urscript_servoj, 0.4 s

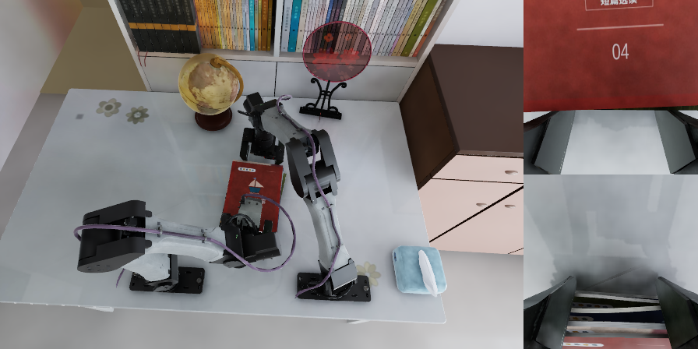R joints 27 134 108 -58 1 32, 390 -12 16, 10 4 -99, -8 -100 -5, 87. L joints -78 81 34 -28 -39 -66, 128 20 24, 66 -6 -75, -12 -99 -2, 87. Camera -145 -27 917, 48 1 -88, 4 -100 1
servoj([0.4712, 2.3382, 1.8802, -1.0058, 0.0112, 0.5540]) # right
rq_move(0) # right
servoj([-1.3605, 1.4146, 0.5870, -0.4914, -0.6838, -1.1455]) # left
rq_move(1) # left

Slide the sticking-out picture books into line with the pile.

servoj([0.4836, 2.2245, 1.8060, -1.0086, 0.1071, 0.6191]) # right
servoj([-1.4449, 1.3291, 0.6521, -0.7154, -0.6888, -1.2772]) # left
rq_move(0) # left
